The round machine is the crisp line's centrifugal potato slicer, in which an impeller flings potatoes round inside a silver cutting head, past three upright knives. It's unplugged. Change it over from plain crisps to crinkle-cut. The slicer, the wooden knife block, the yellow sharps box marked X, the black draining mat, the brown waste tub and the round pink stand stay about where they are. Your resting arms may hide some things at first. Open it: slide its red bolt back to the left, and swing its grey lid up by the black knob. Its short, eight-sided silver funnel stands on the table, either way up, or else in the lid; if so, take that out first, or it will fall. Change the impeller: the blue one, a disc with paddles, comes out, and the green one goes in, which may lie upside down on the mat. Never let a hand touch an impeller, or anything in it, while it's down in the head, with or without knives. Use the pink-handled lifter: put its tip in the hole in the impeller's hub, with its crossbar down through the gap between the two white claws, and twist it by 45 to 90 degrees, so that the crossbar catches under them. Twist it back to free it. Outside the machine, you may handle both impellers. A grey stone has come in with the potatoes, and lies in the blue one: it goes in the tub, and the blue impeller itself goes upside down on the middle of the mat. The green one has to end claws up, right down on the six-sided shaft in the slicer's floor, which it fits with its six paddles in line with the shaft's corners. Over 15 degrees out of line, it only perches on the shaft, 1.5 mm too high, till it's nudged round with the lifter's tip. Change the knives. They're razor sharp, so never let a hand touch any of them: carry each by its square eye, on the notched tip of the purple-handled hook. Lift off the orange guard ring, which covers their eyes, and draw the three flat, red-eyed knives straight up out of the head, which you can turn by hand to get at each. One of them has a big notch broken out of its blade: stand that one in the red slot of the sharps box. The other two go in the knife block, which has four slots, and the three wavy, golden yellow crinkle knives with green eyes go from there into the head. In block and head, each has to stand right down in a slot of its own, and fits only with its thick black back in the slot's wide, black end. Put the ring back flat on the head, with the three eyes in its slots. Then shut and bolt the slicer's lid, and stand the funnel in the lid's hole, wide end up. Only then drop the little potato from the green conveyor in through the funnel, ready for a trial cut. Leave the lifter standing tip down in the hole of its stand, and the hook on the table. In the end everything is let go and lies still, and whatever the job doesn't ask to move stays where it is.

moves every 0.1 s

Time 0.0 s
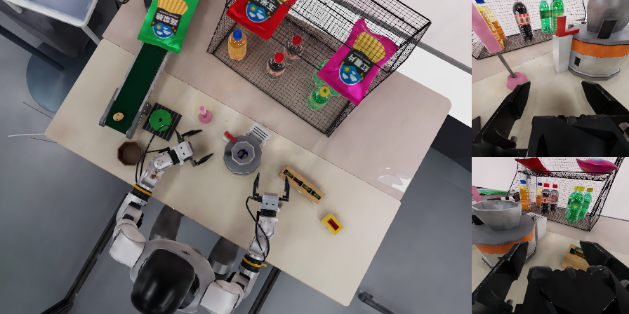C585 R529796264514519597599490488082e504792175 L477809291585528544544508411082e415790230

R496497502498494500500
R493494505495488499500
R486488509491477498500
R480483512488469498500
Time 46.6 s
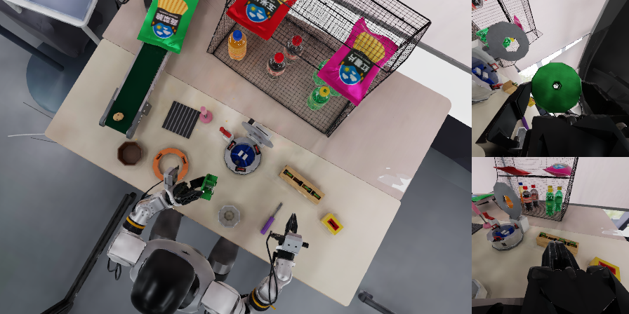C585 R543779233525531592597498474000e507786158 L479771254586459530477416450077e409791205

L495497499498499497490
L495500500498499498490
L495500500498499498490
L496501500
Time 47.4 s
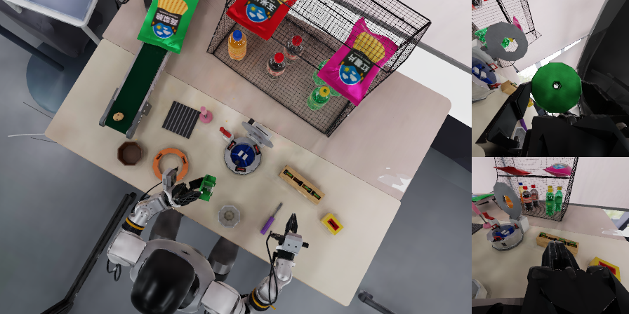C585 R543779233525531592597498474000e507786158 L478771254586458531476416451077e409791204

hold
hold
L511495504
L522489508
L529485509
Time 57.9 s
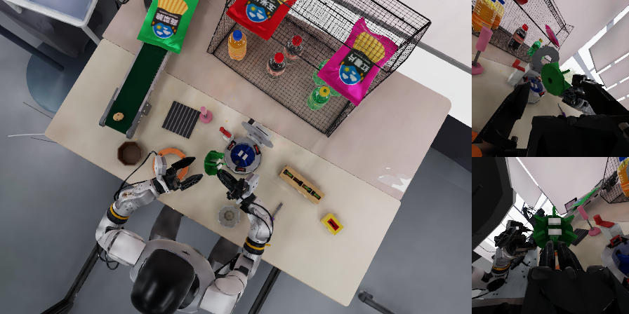C585 R484780266429501570555563555005e507790191 L471773270587505548539433437081e399785218

R485535516479506468496 L456511534518487535500
R487535516481506467496 L455511535520488534500
R488536515485507466496 L452512538523490534500
R489538514487507464496 L450512540525491533500
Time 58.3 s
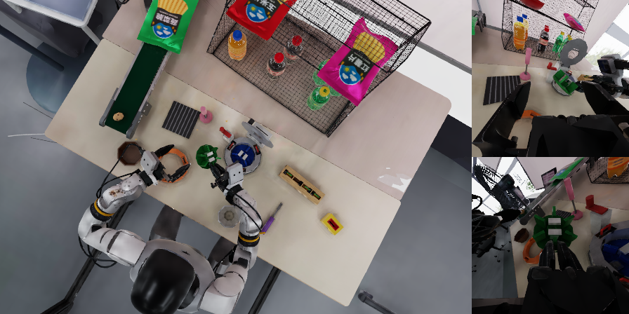C585 R478791272442542570580545539005e506787199 L457778279576526559565470430081e391776221

R491539514490508463496 L457508534522494527500
R492540514492508462496 L464504529518495521500
R494540512494508465496 L478499520512496511500
R496538511495507468496 L486497514507496506500
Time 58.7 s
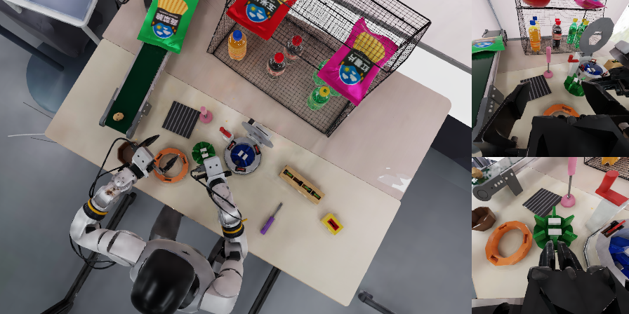C585 R474804276470567568595511531005e500786205 L449781285568531566570497429081e388772221

R501531507497505479496 L491496509504497502500
R504523505500503489496 L493497507503497501500
R506514504501503496496 L493496508503497501500
R504510503 L493496508503497501500
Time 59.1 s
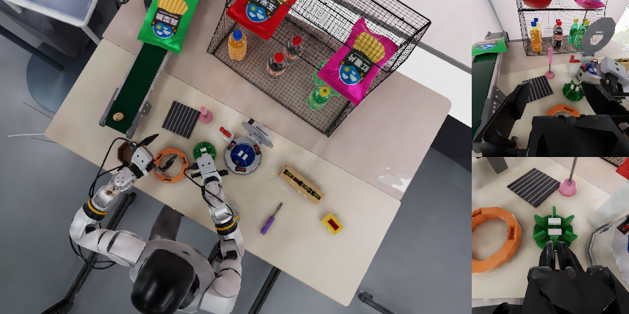C585 R474812277480571567596499529005e497786205 L448780286568531567571498429081e388772221

R503505502 L494497506502497501500
R502502502 L496497504
R502501501 L498498502
R503501501
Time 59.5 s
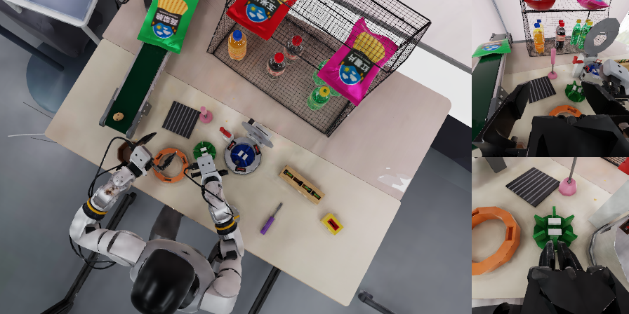C585 R473813277481571568596499528005e497786205 L447780287566530568572500430081e388772221

R503501501
R503501501
R502501500
hold
hold
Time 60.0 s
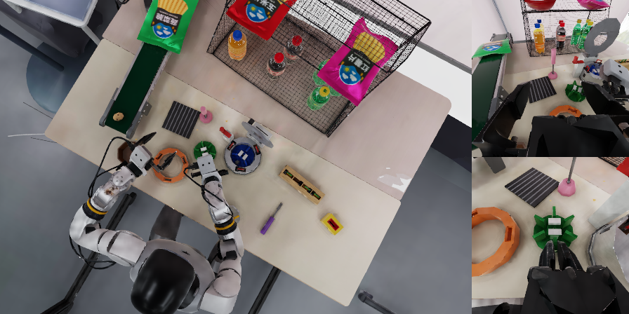C585 R474812278481571568596499528005e497787205 L447780287566530569572500431081e388772221

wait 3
R501501500500500500519 L502508506496496502495
R501501500500500500519 L504517513492491504495
R502495494500500500515 L509537523482482507486
R502488489 L510553529475475510488
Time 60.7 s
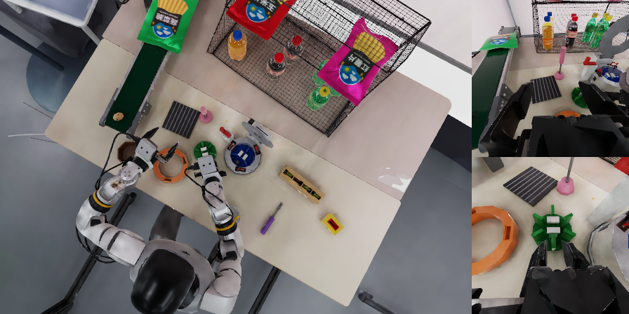C585 R475812277482571568596498527023e497787205 L448784295553538576582498443070e393775229

R503478487 L512562532472472512482
R502471487 L510571528468472514488
R500480491 L510570525469474514483
R498489496 L510564525472475513489
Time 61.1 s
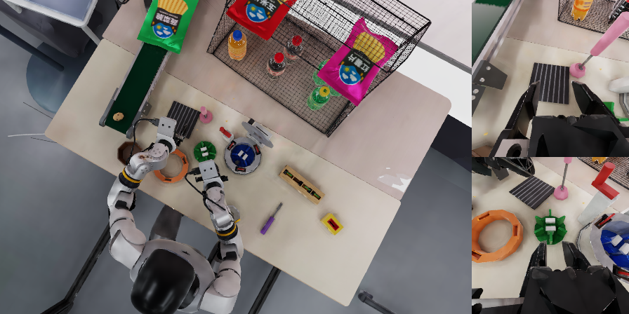C585 R476805273483571569597498526023e497787204 L453803308522567571597495475048e412779244

R498497499 L504547514482484510494
R497498500 L501531505491493506500
R497498500 L499518500498499503500
R497497500 L506513499
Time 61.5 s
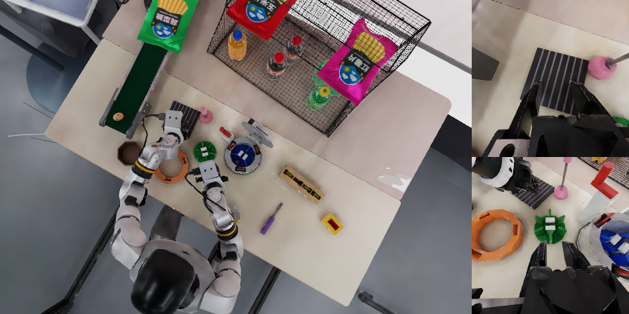C585 R476805273483571568596498526023e497787205 L451815310508576564599501487045e420779248

R497498500 L508509499
R498499500 L508507499
L508504498
Re505498501 L508504497499503500500
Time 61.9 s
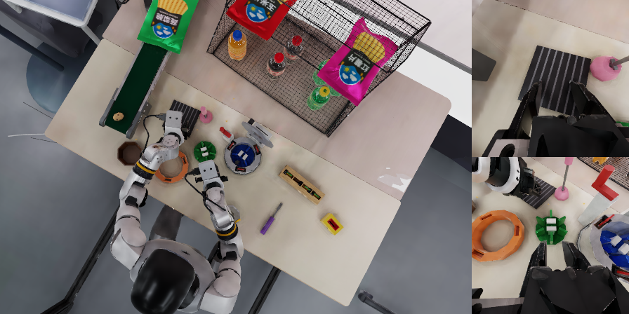C585 R476804273483571568596498527023e497787205 L452816311508575565599500488045e420779247

Re505498501 L507503496499503501500
L507503496499503501500
L507503495498503501500
L507503495498503500500
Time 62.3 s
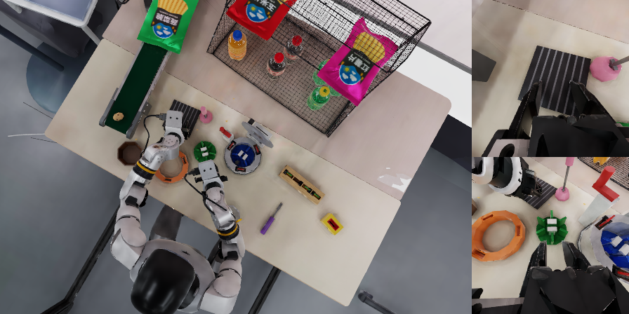C585 R475804273482571568596498527023e498786205 L452816311508575566599501488045e420779247

L507504495498503500500
L506503497
L505503497
L503502497
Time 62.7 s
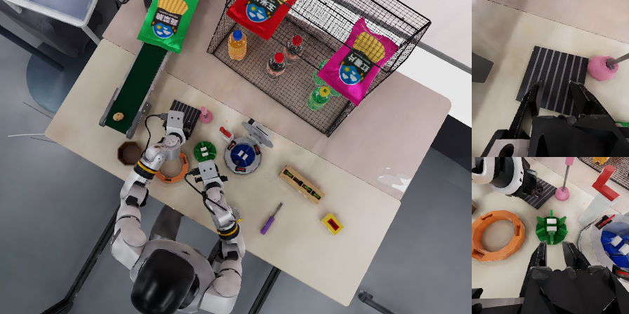C585 R476804273482571568596498527023e498786205 L453816311508575566599501487044e421779247

L501502498
L501502498
L501502498
L501502498
L501502498
L501502498
L500502498
L500501499
L501501499
L501502498
L500502499
hold
L497503498
L494504498
L489504498500501500500
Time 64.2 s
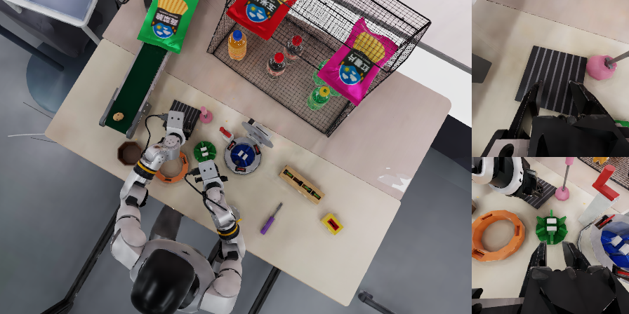C585 R476804273482571568596498527023e498786205 L453816311510575565599499485044e420779247

L483504497
L477504497499501502500
L473504497
L470504497499499503500
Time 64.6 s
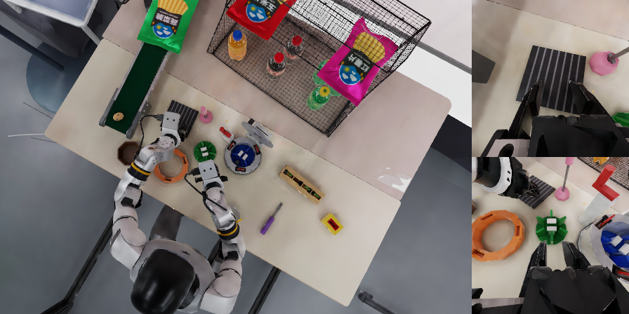C585 R476804273482571568596498527023e498786205 L450816310515574565598498481044e416779246

L470504498499498503500
L476503499499498503500
L477504499499498503500
L476504498499498503500
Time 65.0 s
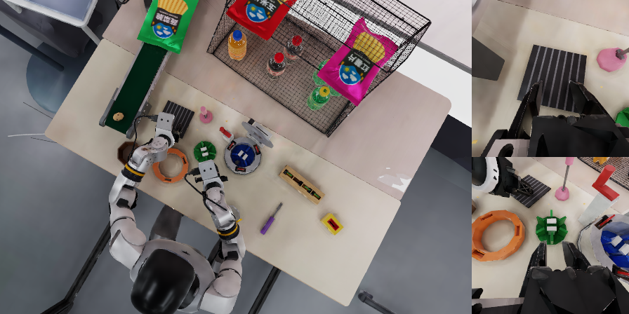C585 R476804273482571568596498527023e498786205 L446816309516574565598497479044e412779245

L475504499499498503500
L480504499499497503500
L480504499499497504500
L479504499499497504500
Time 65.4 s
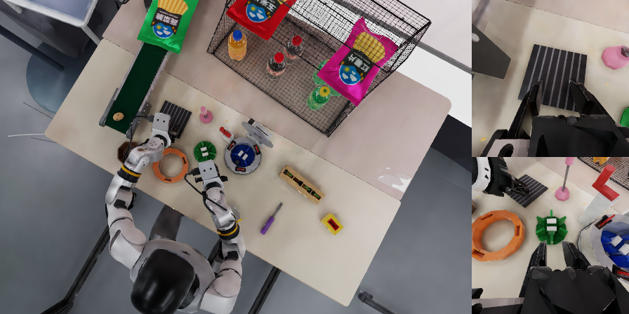C585 R476804273482571568596498527023e498786205 L443816309517574565598497478044e410778244

L478504499500498504500
L478504499499498503500
L479503499500497504500
L482504499499497504500
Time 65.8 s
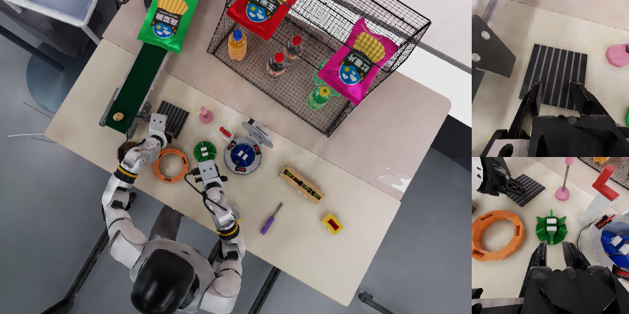C585 R476804273482571568596498527023e498786205 L441816309517574565597497477044e408778243

L485504500499497504500
L485504500499497504500
L485504500499497504500
L485504500499497504500
L485504500499497504500
L485504500499497504500
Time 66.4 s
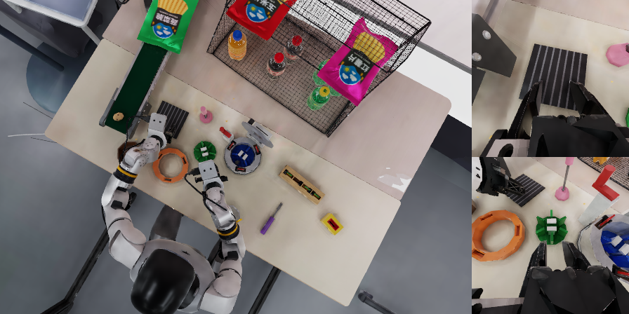C585 R476804273482571568596498527023e498786205 L441816309518574565597497477044e408778243

L485504500499496504500
L485504500499496504500
L486504500499496504500
L486504500499497504500
L486504500499497504500
L486504500499497504500
L482504498499497504500
L477504496499497504500
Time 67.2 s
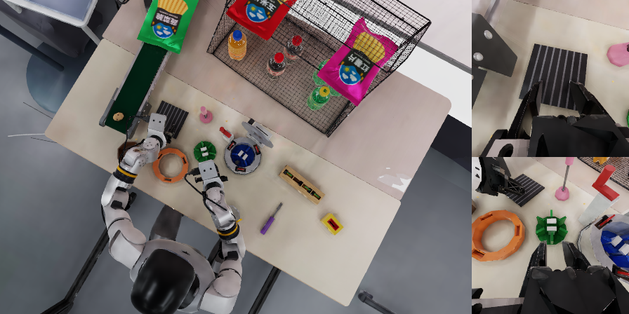C585 R476804273482571568596498527023e498786205 L440816309517574565597497477044e407777243

L474504495499497503500
L473504494499497503500
L473503494499497503500
L474503494499497504500
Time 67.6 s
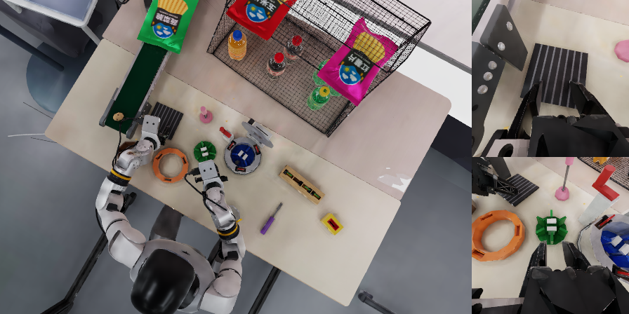C585 R476804273482571568596498527023e498786205 L435816307517574565597497478044e404777241

L479504495499497504500
L484503498499497504500
L486504499499497503500
L486504498499497503500
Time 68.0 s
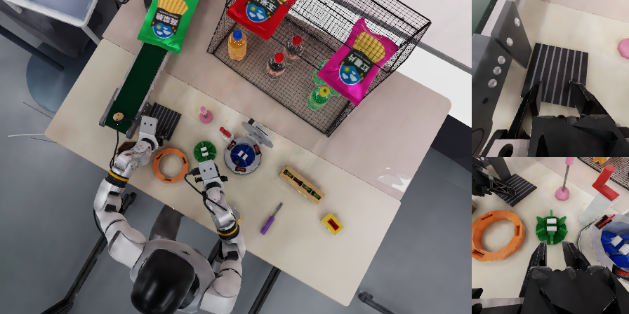C585 R476804273482571568596498527023e498786205 L433816307517574565598497478044e402777240

L490500499499497503500
L494497499499497504500
L495490498498497504500
L497481500499498502500
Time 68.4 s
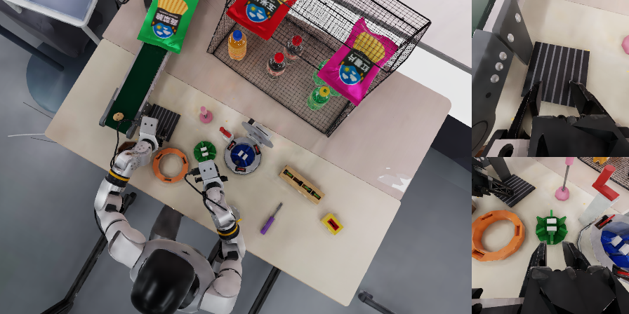C585 R476804273482571568596498527023e498786205 L433816305514577562598500479044e403777240

L498482502
L497484507504498500500
L495485511506497500500
L495486511506497500500
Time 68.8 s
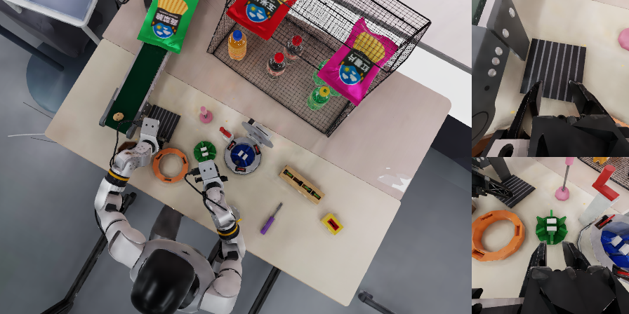C585 R476804273482571568596498527023e498786205 L433815303514579559597500478044e403776241

L495486511506497500500
L495486511506497500500
L496489509504498499500
L497493506503498499500
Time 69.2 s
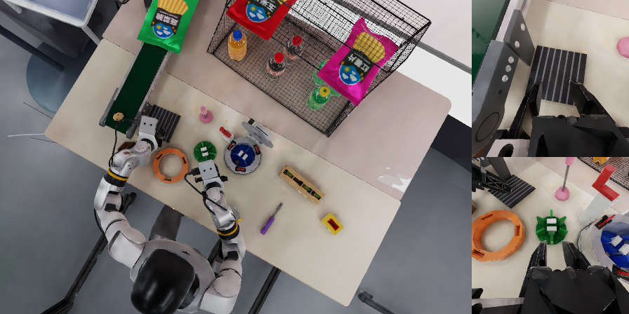C585 R476804273482571568596498527023e498786205 L432813305512577563598501480044e403776241

L498496504
L499498501
L500500500
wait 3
L509496500502504499500
L517491502505508497500
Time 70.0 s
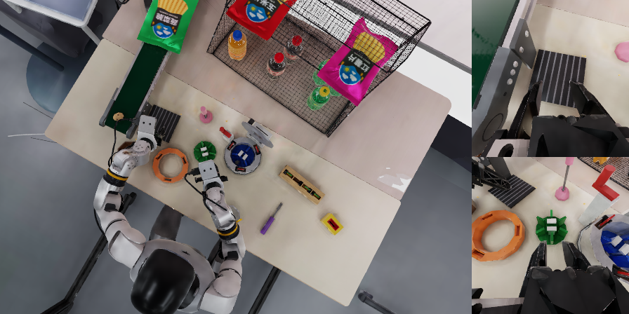C585 R476804273482571568596498527023e498786205 L433811306514575564598499479044e402776241

L535480504512516494500
L545472507517520493500
L552467507519523492500
L554466507520524491500
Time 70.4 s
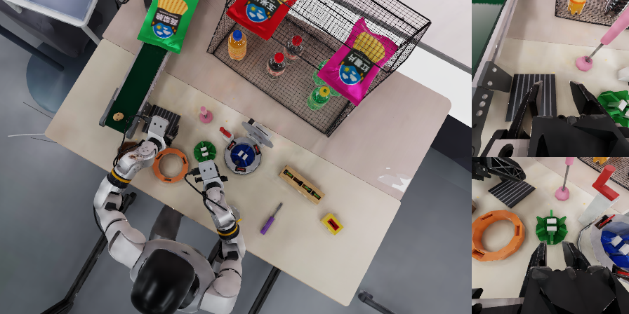C585 R476804273482571568596498527023e498786205 L449802308537561570590496456044e403775242

L553466506520524491500
L553467506520524491500
L543474505516520494500
L532482504512515495500
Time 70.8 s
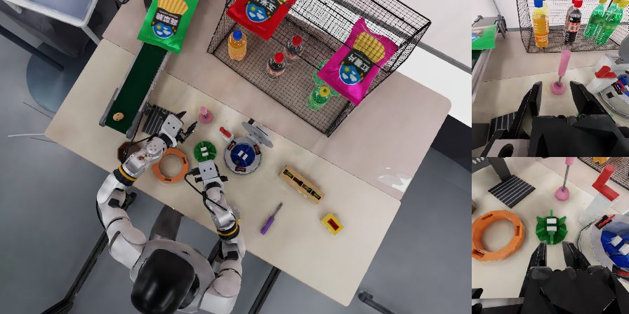C585 R476804273482571568596498527023e498786205 L466791310561541568575499434044e406774245

L517492501506508498500
L508497501503503499500
L503499501
L502498501
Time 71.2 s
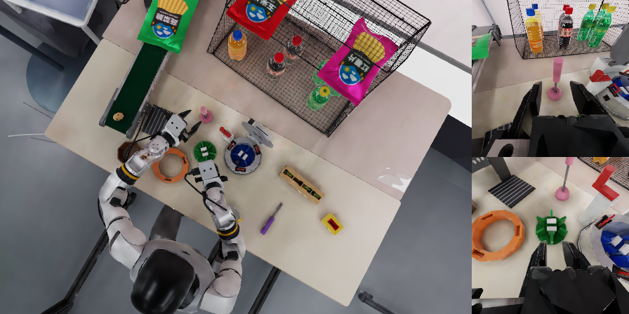C585 R476804273482571568596498527023e498786205 L469790310564538567572500431044e407774246

L502498500
L502498500
L501498500
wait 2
L507502505
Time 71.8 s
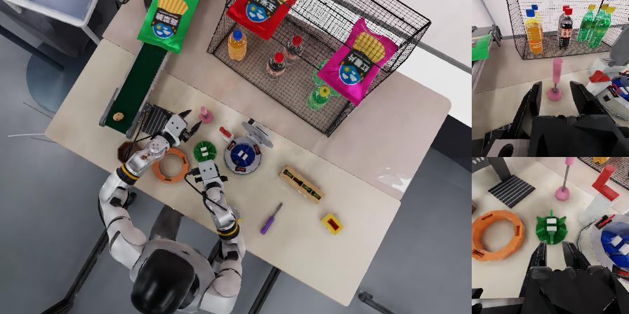C585 R476804273482571568596498527023e498786205 L469789310565537567572500430044e408774247

L512504509
L510506509
L506508508
L506507507
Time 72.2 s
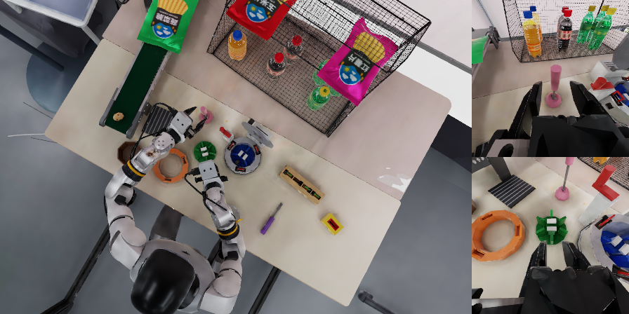C585 R476804273482571568596498527023e498786205 L473790313565536567572500430044e412774249

L507507507
L504506505
L504505505
L504505505
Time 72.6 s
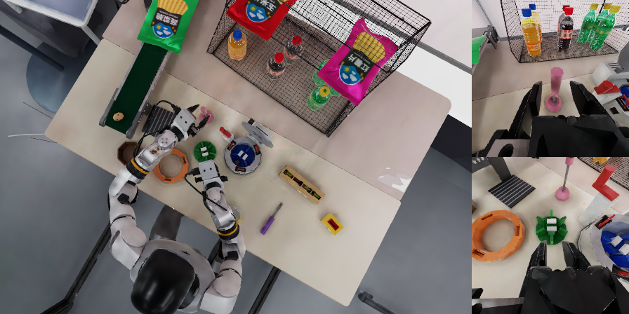C585 R476804273482571568596498527023e498786205 L475791315565537567572500430044e415774250

L505505506
L504505505
L503504503
L501503501
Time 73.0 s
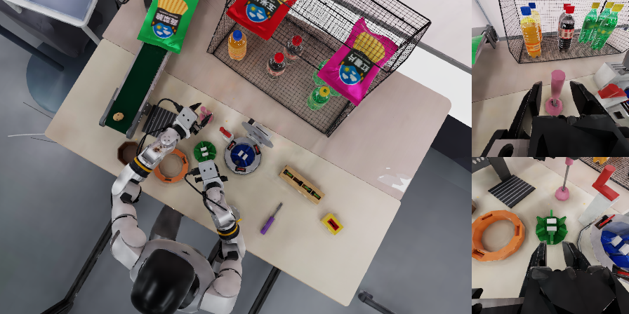C585 R476804273482571568596498527023e498786205 L477792316564537567572500431044e417774251

L501501500500500500460
L500500500500500500460
L500501500500501500470
L500501500500500500485
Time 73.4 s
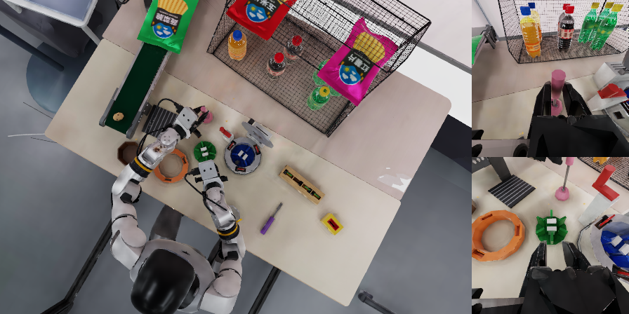C585 R476804273482571568596498527023e498786205 L477792316565537567572500430016e417774251

L500501500500500500485
L500501500500500501485
hold
hold
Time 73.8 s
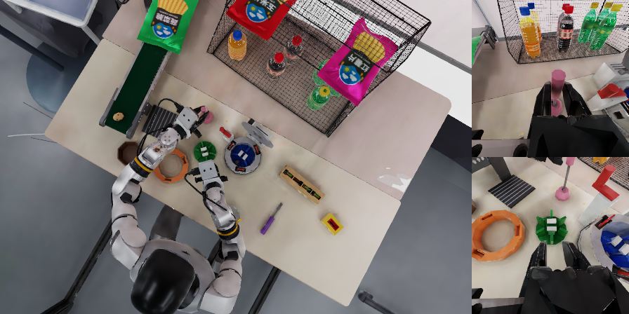C585 R476804273482571568596498527023e498787205 L477792316565536567571500430016e417774251

hold
hold
R509497495502502500500 L499497500
R518494490503504500500 L499494500
R534487479507507500500 L500486500
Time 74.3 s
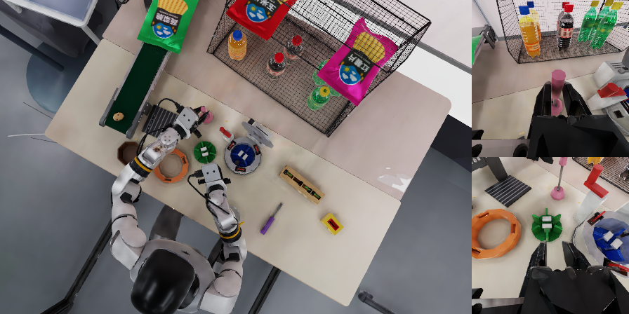C585 R480803271485569571597497524023e500788201 L477792316565538566571501430016e416774251

R546481472509510500500 L500479501
R553477467512511501500 L500474493500502498490
R552475467512511501500 L501475485500504498490
R553475468513512501500 L503475464500509498490
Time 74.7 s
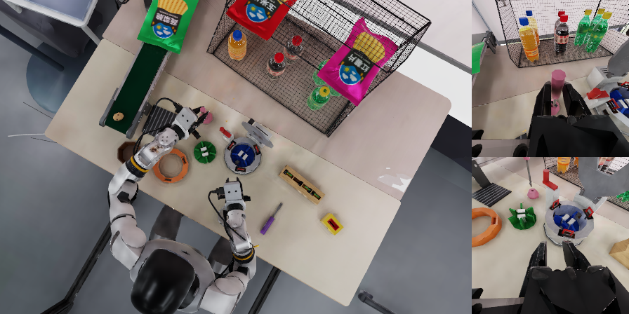C585 R498798259495561579599495510023e507790187 L477785313567538564569501427016e414772251

R554473469513512501500 L504477447500514499490
R555474469514512500500e520490446 L506475436500517499490
R556473469514512500500e516486444 L508473433501518498490
R555472469514512500500 L514478440500518498490
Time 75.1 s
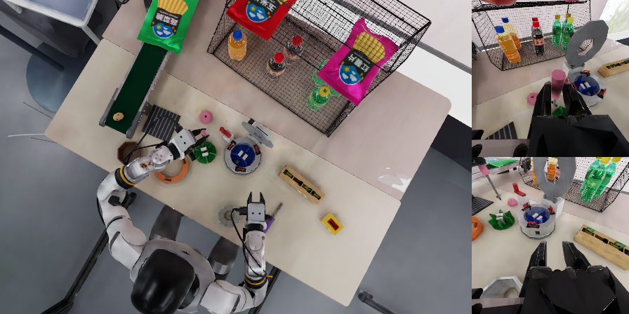C585 R517791247507550586600495495023e512787169 L479778292578538550554501416016e407771248

R556470470515513500500 L519484448500519499490
R558471468514513499500 L533496465500519499490
R559474467513513499500 L545505478500520500490
R550479472510511499500 L556516490499520500490
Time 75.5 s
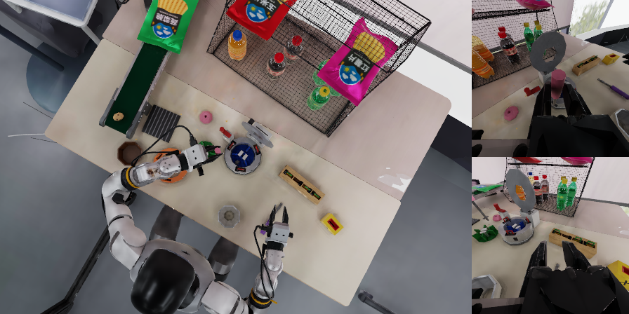C585 R535783237519536591598498481023e511784157 L493775279589536529531501405016e412771251

R540483477508509498500 L559522498499520501490
R524490486504505499500e500493489 L549522500499516501490
R513496491501503499500e501493491 L536520502500512502490
R506499495 L517511501500506501490
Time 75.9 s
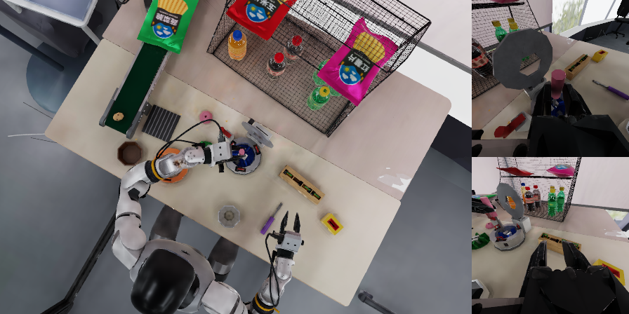C585 R542779234523531592597499476023e510782154 L509781279592537512513500401016e425770255

R504501495 L507505501
R504501496
R504501496 L501498501
R504501497 L501497500
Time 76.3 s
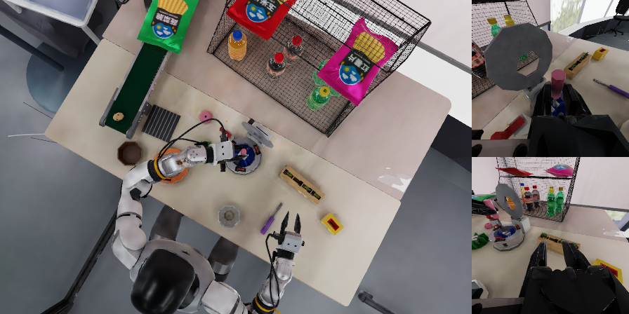C585 R543779233524531592597498476023e510782153 L510782279592538511512500401016e426770255

R502502497 L501497500
R501501498 L501497500
L501498500
L501498500
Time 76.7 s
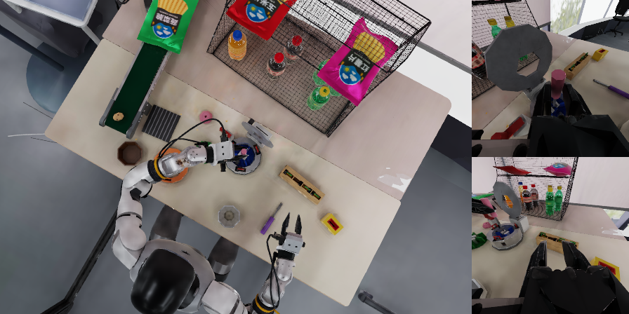C585 R543779233525532592597498475023e510781153 L510782279592537511512500401016e426770255

hold
hold
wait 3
L500501500500501500490
L499502501
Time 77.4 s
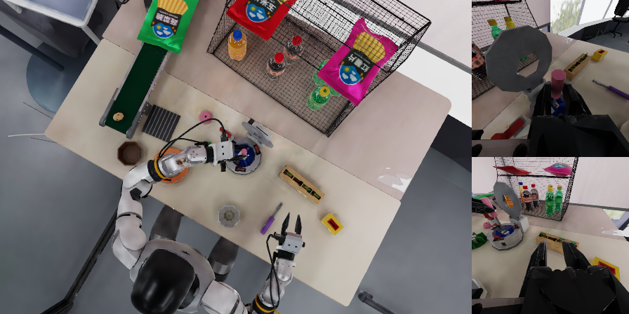C585 R543779233525532592597498475023e510781153 L510782279592537510511500401016e426770255

L499503501501503500490
L498503501501503500490
L498504501
L498502501
